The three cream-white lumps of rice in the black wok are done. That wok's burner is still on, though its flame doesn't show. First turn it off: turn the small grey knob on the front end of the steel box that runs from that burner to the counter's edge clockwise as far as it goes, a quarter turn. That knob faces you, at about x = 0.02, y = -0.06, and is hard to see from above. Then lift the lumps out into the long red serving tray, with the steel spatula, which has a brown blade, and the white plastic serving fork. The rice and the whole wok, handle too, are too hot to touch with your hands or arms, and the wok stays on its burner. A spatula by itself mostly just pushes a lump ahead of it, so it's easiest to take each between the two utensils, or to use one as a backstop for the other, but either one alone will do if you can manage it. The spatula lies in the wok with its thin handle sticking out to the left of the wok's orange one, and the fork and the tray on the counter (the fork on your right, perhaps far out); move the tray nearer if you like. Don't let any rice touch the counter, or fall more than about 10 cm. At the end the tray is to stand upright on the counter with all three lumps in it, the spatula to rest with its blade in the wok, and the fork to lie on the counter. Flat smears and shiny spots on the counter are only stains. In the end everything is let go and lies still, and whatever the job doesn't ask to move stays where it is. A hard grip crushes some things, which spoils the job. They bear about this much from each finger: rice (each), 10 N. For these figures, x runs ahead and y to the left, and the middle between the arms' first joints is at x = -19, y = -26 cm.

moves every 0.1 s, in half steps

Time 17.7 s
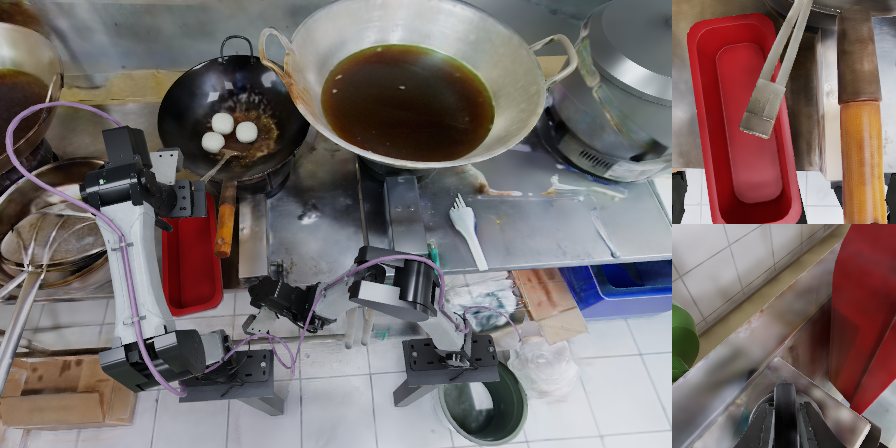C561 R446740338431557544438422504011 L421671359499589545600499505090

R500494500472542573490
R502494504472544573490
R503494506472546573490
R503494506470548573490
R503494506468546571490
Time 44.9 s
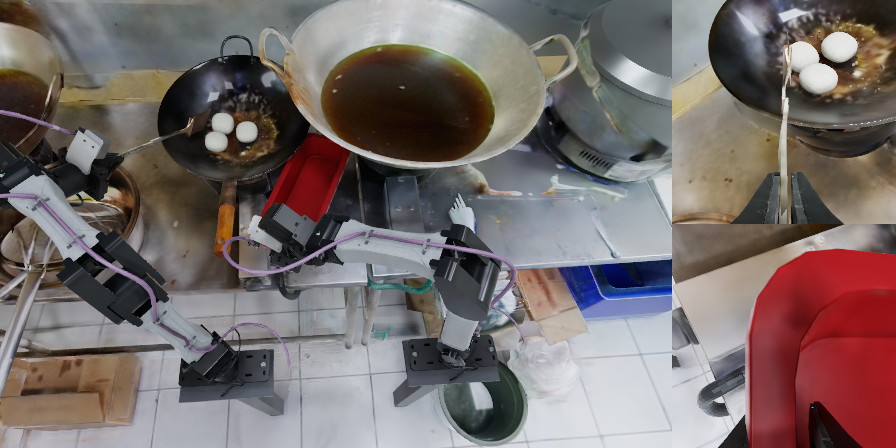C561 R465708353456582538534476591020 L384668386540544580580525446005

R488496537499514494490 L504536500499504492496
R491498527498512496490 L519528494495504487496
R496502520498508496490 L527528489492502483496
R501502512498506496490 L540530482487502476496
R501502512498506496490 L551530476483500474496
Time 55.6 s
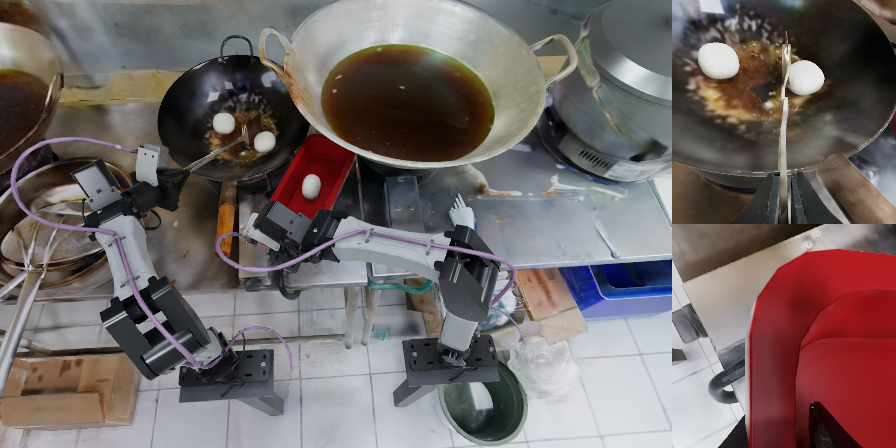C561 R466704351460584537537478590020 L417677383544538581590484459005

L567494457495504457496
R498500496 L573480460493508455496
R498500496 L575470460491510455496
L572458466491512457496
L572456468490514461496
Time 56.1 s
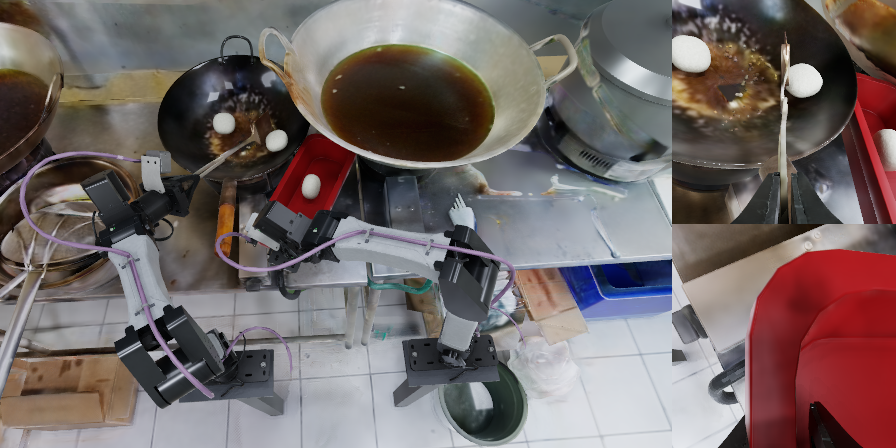C561 R466704351460584537537478590020 L425673378547532582587467463005

L572460470492514467496
L570462472493516473496
L570464472494516479496
L568464471494514483496
L563466473495514487496
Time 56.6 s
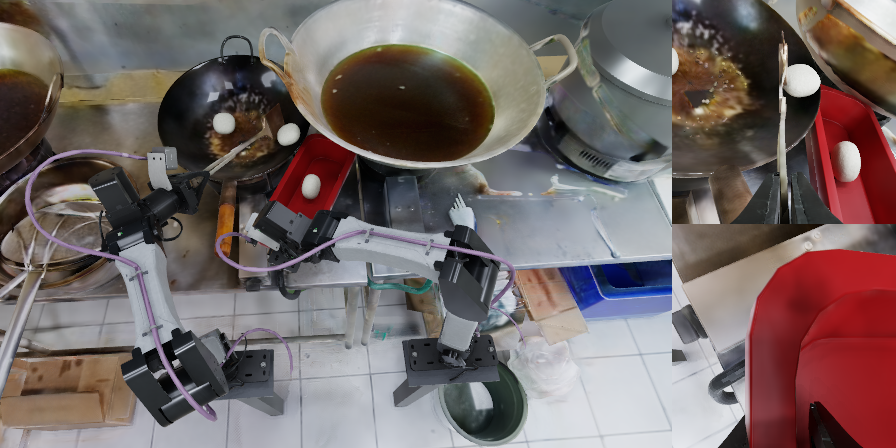C561 R466704351460584537537478590020 L432667375550529582584460463005

L559468474499516494496
L553476478502516500496
L538480482505514507496
L530484485509512511496
L528486487511510513496
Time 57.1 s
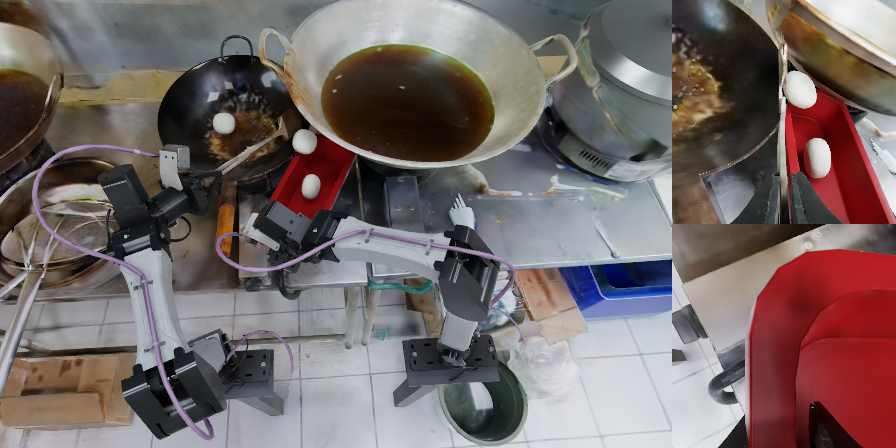C561 R466705351460584537536478590020 L440663372555528579582464456005

L528490487510510515496
L528494487508510517496
L523496491508508519496
R498496504 L515494492512506521496
R498496504 L511488495512502517496
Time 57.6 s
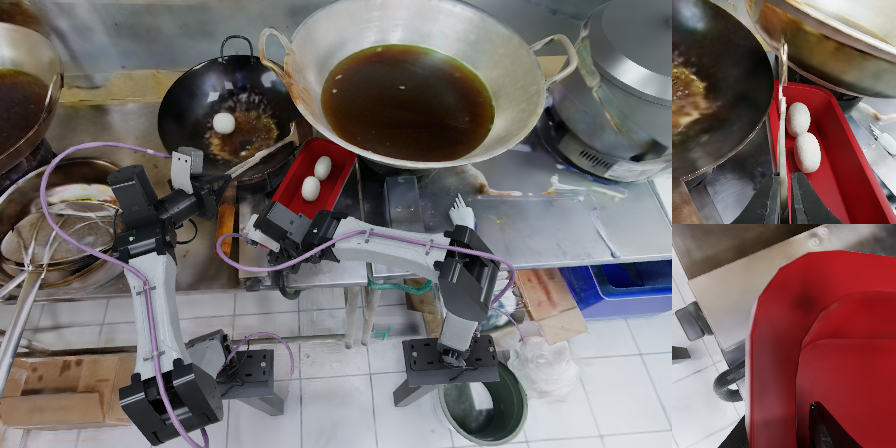C561 R466705350460584535536479591020 L445663370558530576581472449005

R500496504 L504486496511500513496
R500496504 L502486500509500509496
R498496504 L502486502507500507496
R498496504 L500486502507500507496
R500496504 L500488502507500507496
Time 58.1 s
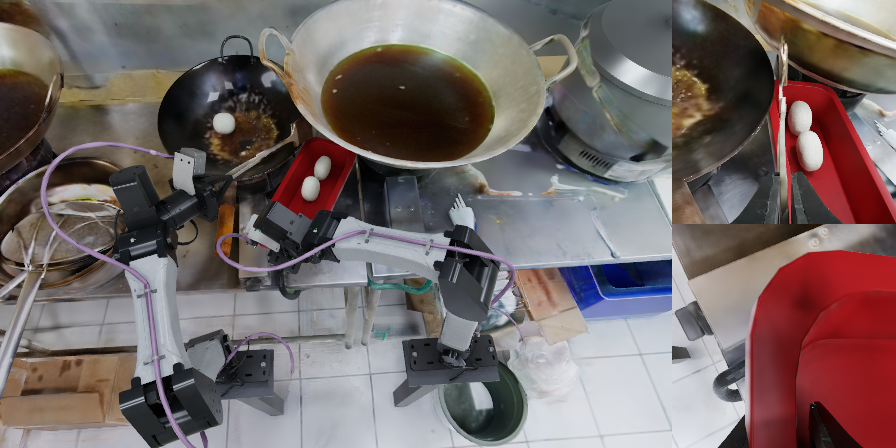C561 R466705350460584535536479591020 L445663370557530576582475449005

R500496504 L500486502508500505496
R500496504 L500486502506500503496
R500496504 L500488502
R500496502 L500488502
R500496502 L502492500
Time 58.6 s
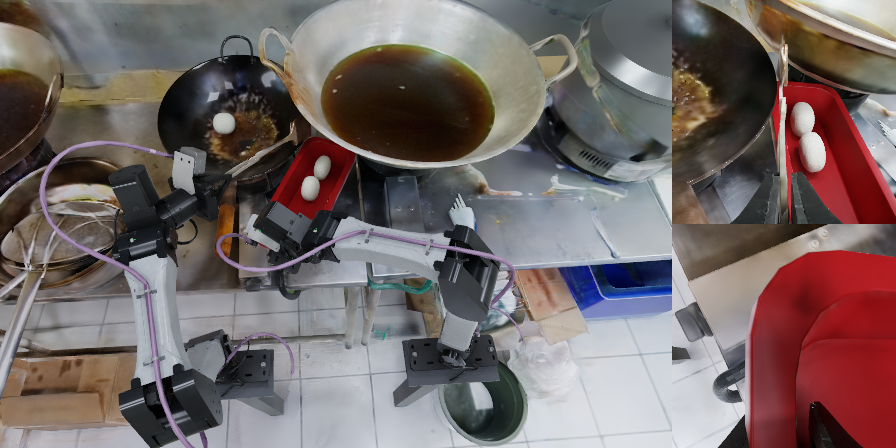C561 R466705350459584536536479591020 L445662370556530577583477449005

R500496502 L502492500
R500496502 L502494500
L502494500
L502494500
L502494500
L502494500
L502494500
L502494500
L502496500
L502496500
L502496500
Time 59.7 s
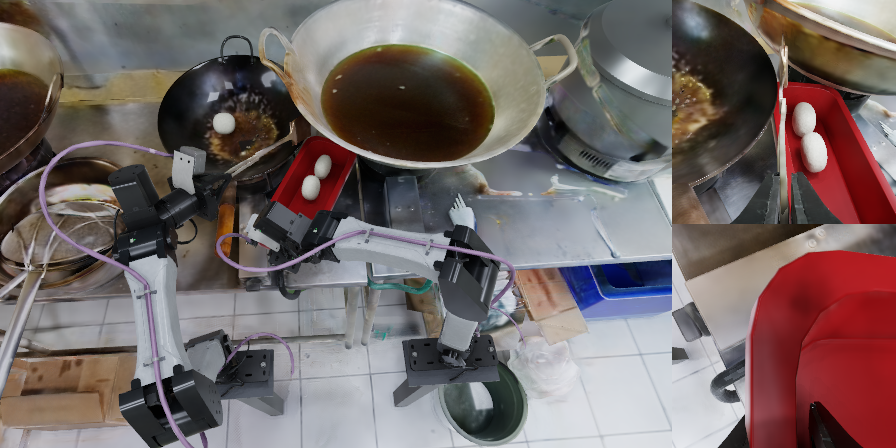C561 R466705350460584536536478591020 L445662370556530577583478449005

hold
hold
hold
hold
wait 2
R501498506496500502490 L469504509494502495496
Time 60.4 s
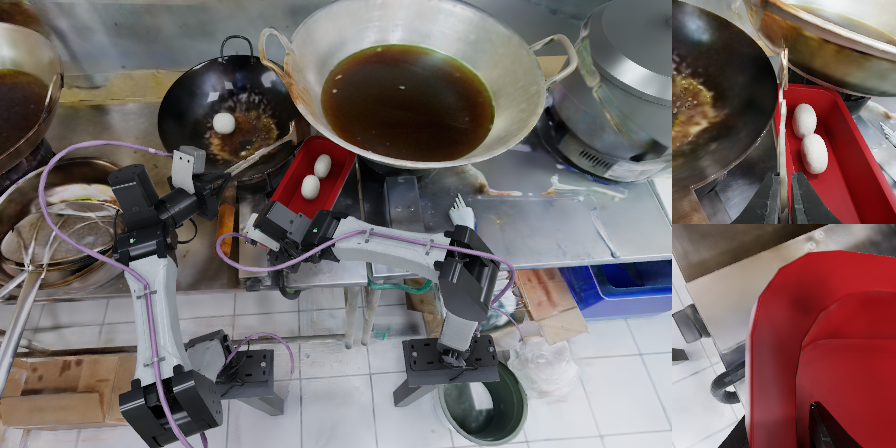C561 R466705350459584536536478591020 L445661370556529578583478449005

R503494510489498505490 L436508517489500491496
R506496517487498505490 L411514524483502486496
R508500519485496504490 L403530525476500483496
R512506519486494500490 L405550521470500484496
R510508517488492501490 L407560518468500484496
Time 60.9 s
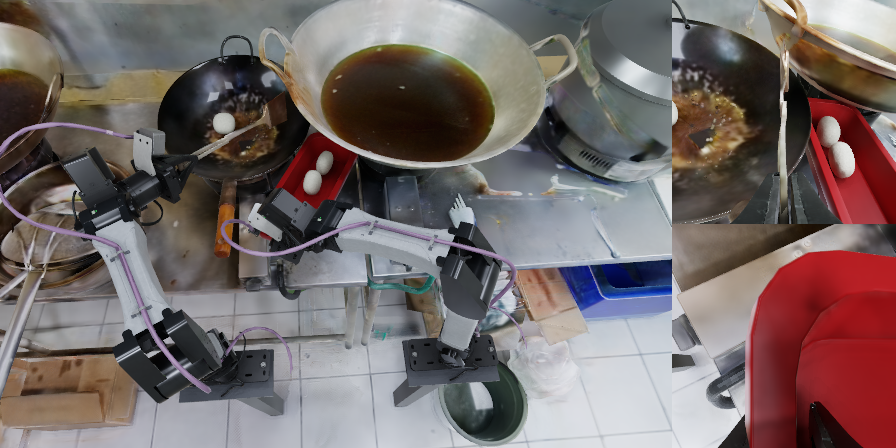C561 R467702354457584534538483591020 L427656378557526578582476448005

R508510519490490499490 L409558520472504497496
R507512523490490499490 L411552522479506506496
R507510525492490499490 L412546528488510521496
R507508525492492501490 L414546529493514529496
R507506523492492501490 L416544529498516536496
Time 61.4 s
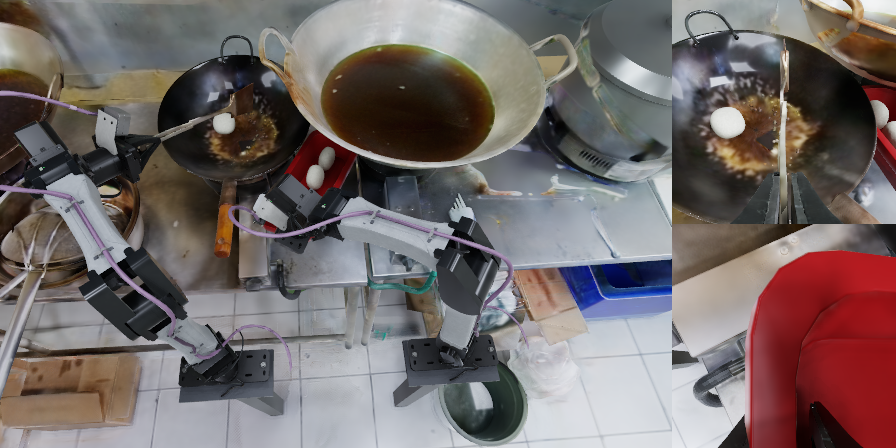C561 R469703360456585530537486592020 L406655389556531577582496442005

R505506525492490501490 L416546529498516538496
R505506525492490501490 L420550527500514538496
R505506525492490503490 L420552529500514536496
R502506514494490503490 L426564530498512532496
R497504506494492503490 L426572534495510528496
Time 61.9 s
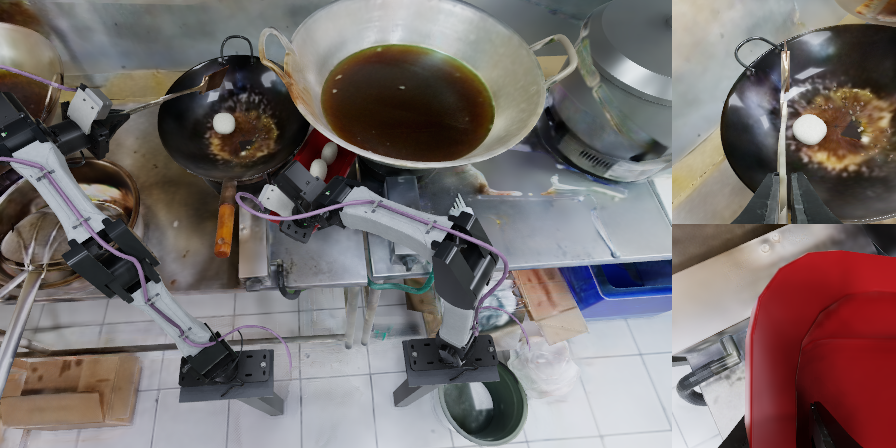C561 R471703365456585528536488593020 L391650401554532578569537438005

R494502497496492504490 L450580514485504510496
R492502497496492504490 L470580495474500497496
R494504497496492504490 L489576477465496486496
R494502497496492504490 L491566477468494484496
R494502497496494504490 L488570479466492482496
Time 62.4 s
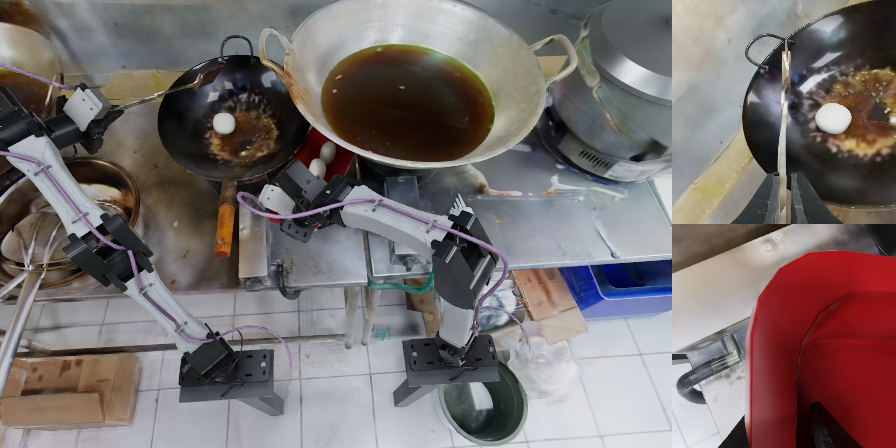C561 R471703365455585527534489593020 L387652404553533578562547437005

R494502497496496504490 L488572481466492480496
R494502497 L490566481468492482496
R496502498 L496552483472494483496
L504536486477496485496
L511520489485500488496
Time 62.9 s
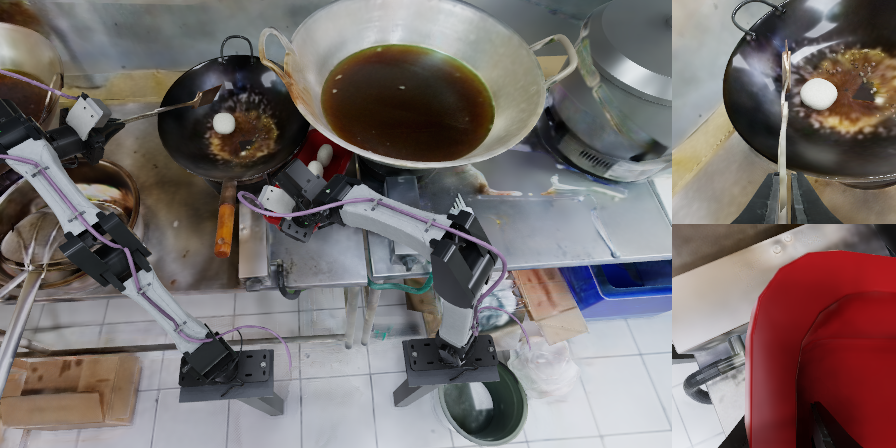C561 R470704364454586524532491594020 L384660403552540575567536435005

L511504491493500491496
L511496493497502494496
L508494497
L506492499
L502492500
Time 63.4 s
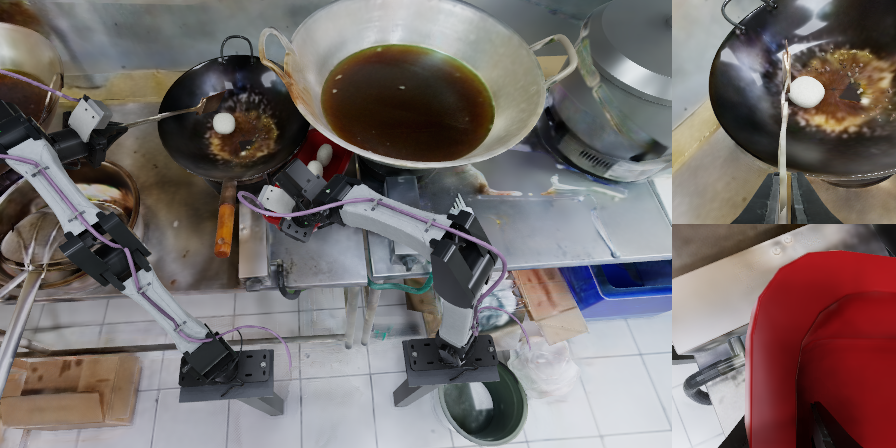C561 R470703364454585524532491594020 L386661402553541574568531433005

L500494502
L500496502
L502496502
L502496502
L502494502
L502494502
L502496502
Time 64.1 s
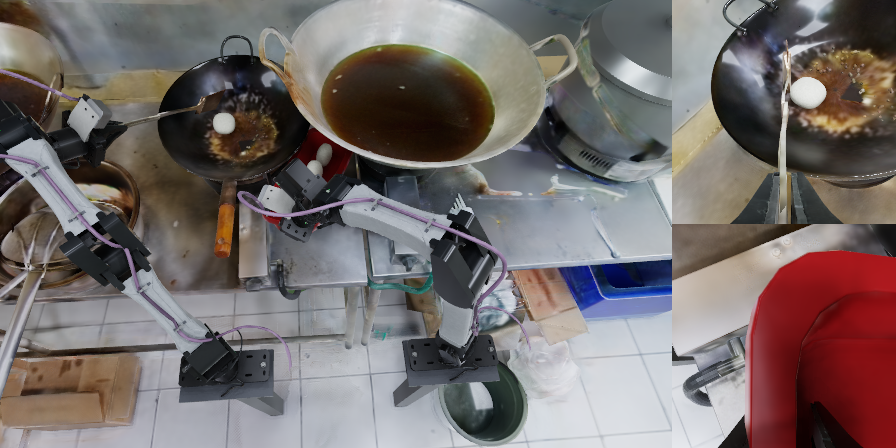C561 R470703364454585524532491594020 L385661402553541574567532434005

hold
hold
hold
hold
hold
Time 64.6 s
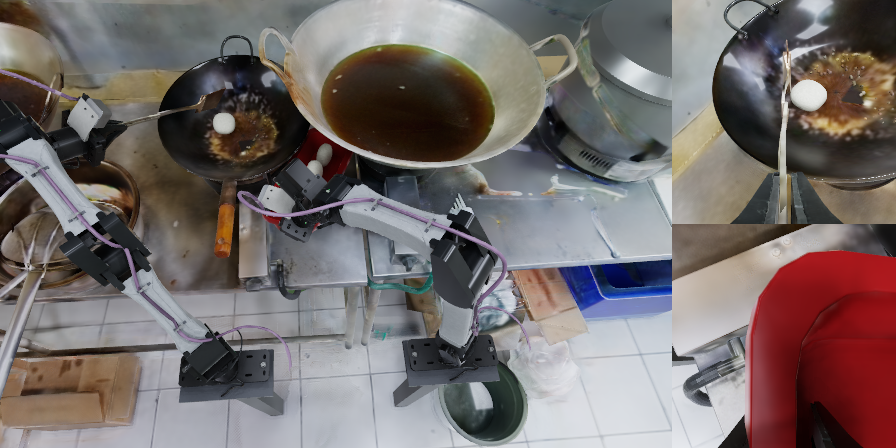C561 R470703364454585524532491594020 L386660402554540574567533434005

hold
hold
hold
hold
hold
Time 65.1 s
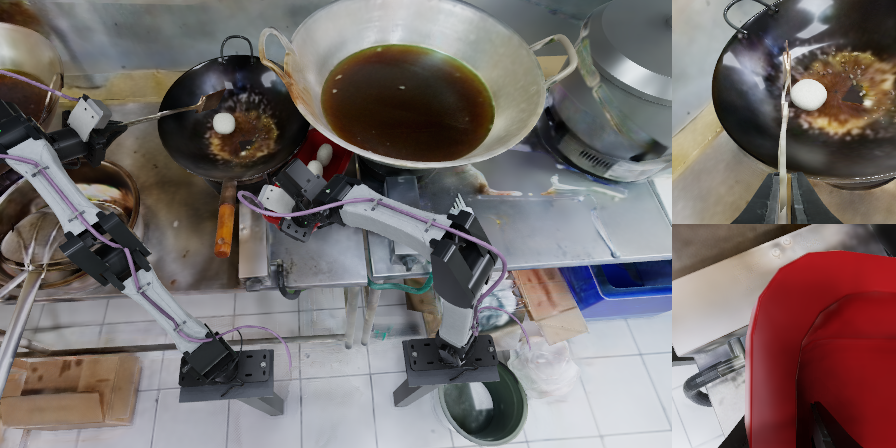C561 R470703364454585524532491594020 L385661402554540574567532434005

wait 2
L498510504502500498496
L493522509
L490528515504500498496
L490516515510500503496
L490512517510500503496
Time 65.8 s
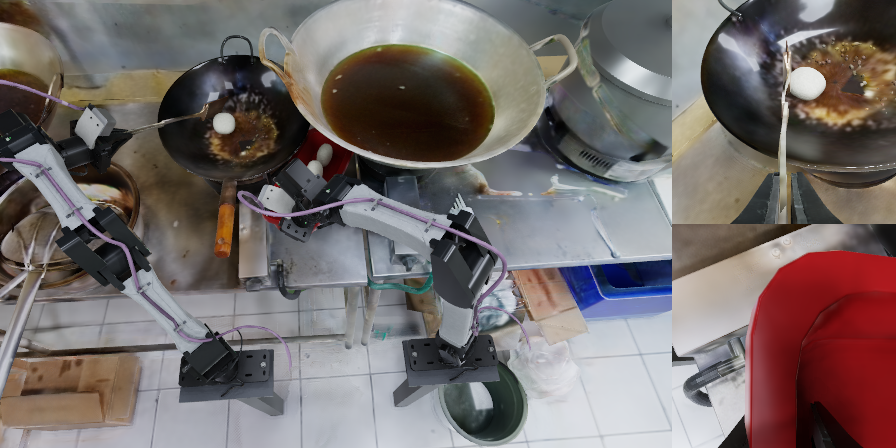C561 R470703364454585524532491594020 L384670404556538573568528433005

L490510517509500505496
L493502507505498507496
L498504498500498502496
L508506485492498499496
L515508477488496497496
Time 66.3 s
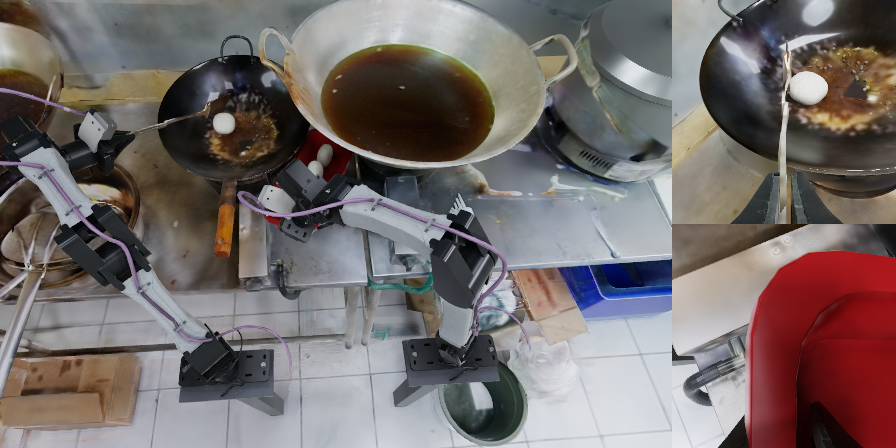C561 R470704364454585524532491594020 L384673406559534573569527432005

L524512464483496490496
L529514455479496488496
L532512451476496485496
L536510448474498483496
L539506442474498481496
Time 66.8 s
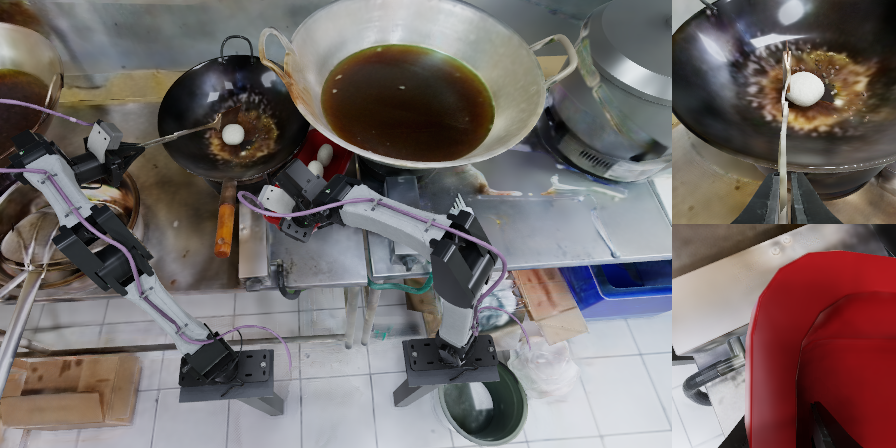C561 R470704364454585524532491594020 L389677400563534570571513431005

L543508438472498479496
L549508437472498477496
L551506437472498477496
L554504436475498475496
L554500432477496473496
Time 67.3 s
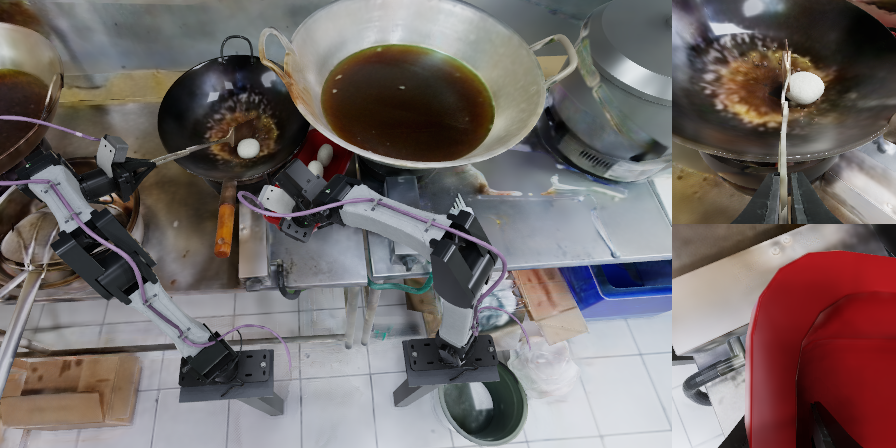C561 R470704364454585524532491594020 L397680390567532567572494431005

L558496430477494471496
L560490432479494469496
L562482435479492469496
L565478439480492468496
L567470441480492468496
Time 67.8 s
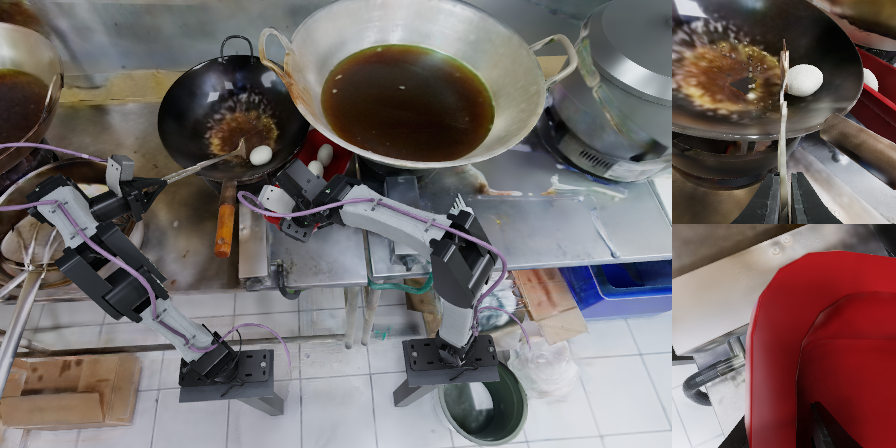C561 R470704364454585524532491594020 L405680379567528569574478436005

L567464445478492465496
L566454451478494465496
L565446455478494463496
L561444461481496470496
L561446463485498472496
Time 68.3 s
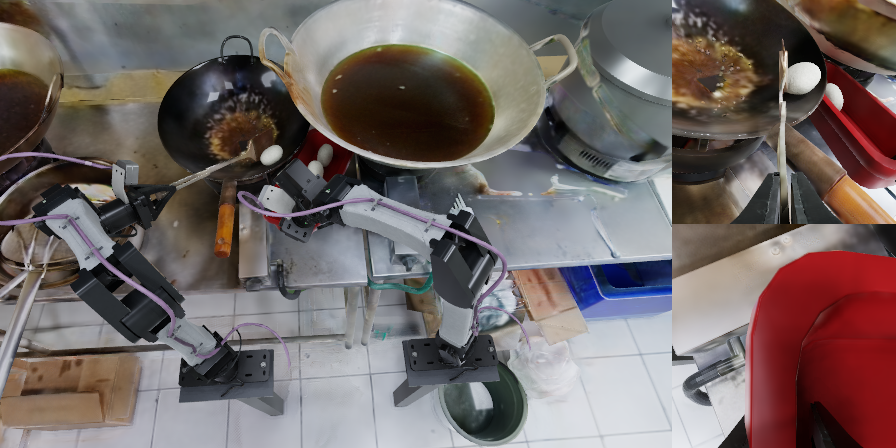C561 R470704364454585524532491594020 L413674371567526570574465442005

L560448467489500477496
L558452468490502479496
L556458470494504483496
L552462472497504488496
L550470471499506492496
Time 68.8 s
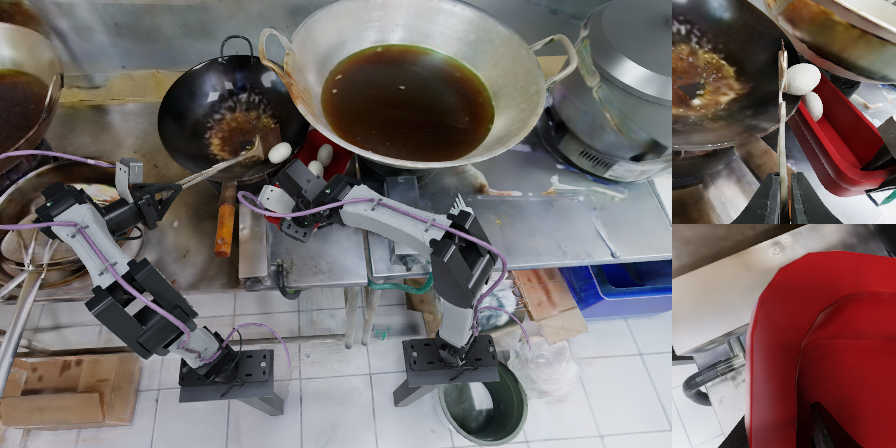C561 R470704364454585524532491594020 L419668368567526570574465443005

L547476473502508496496
L545478475506510499496
L545482475508510501496
L543482475510510503496
L541482474511510507496
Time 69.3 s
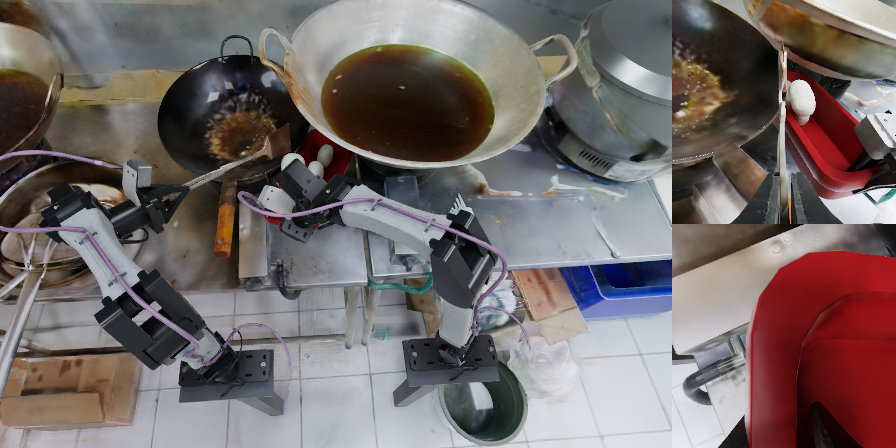C561 R470704364454586524532491594020 L424665365568524569573472437005

L537486476509508509496
R498496502 L535490476509508511496
R498494502 L528492481505506507496
R496494504 L518494486504504504496
R496494504 L513498491
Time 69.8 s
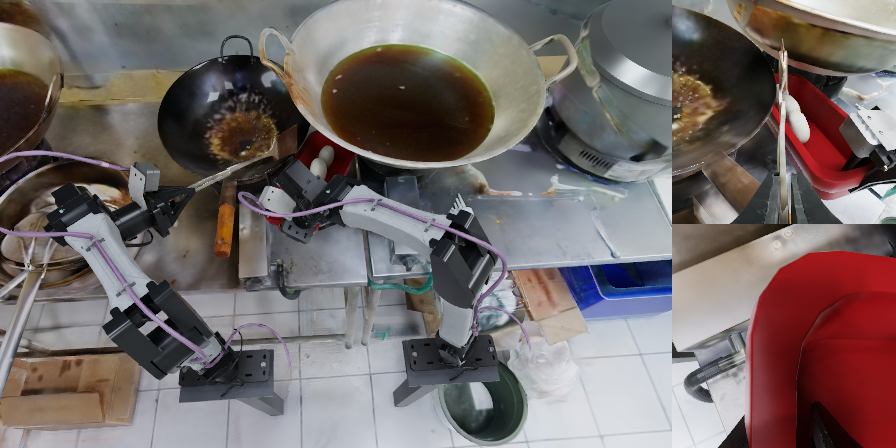C561 R470704364455586524533492594020 L428664363569523568572479434005

R496494504 L511498491
R496494504 L511498491
R496494504 L511496493
R496494504 L511496493
R496494504 L509498493
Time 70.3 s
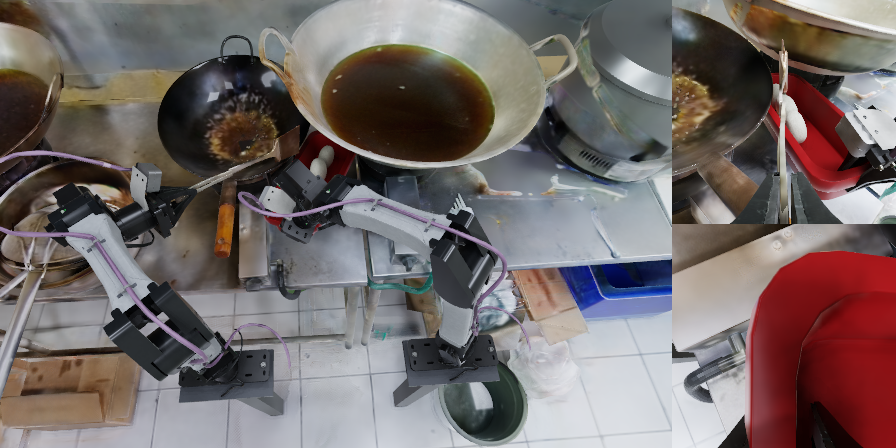C561 R470704364455586524533491594020 L429663362570523568572479433005

R496494504 L504500496
R498494504
R498494502
R498496502
R498496502
R498496502
R498496502
R498496502
hold
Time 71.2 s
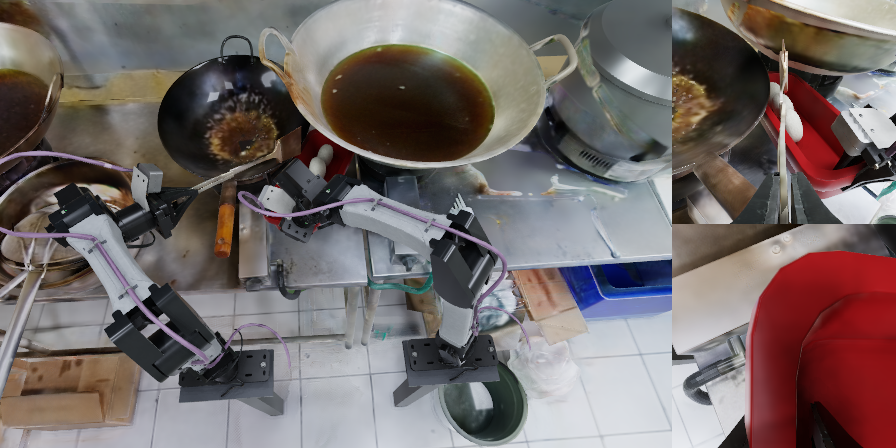C561 R470704364454585524532491594020 L429663362570523567571479433005

hold
hold
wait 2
R506510483500498498490 L477498524494496499496
R510518465502494498490 L457496545490490497496
R516526449502492498490 L436492565489486495496
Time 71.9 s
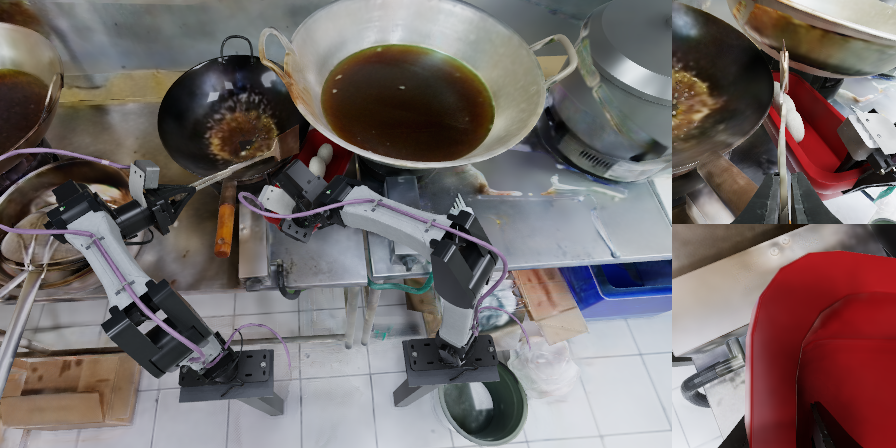C561 R470705364454585525532490594020 L427663364569524568572474436005

R523530438502490496490 L425490576488484497496
R525528436502488498490 L425488576487482494496
R526526447506486501490 L427488572485480494496
R535530462508484501490 L443492556480474484496
R539536472508482501490 L455494543476470477496
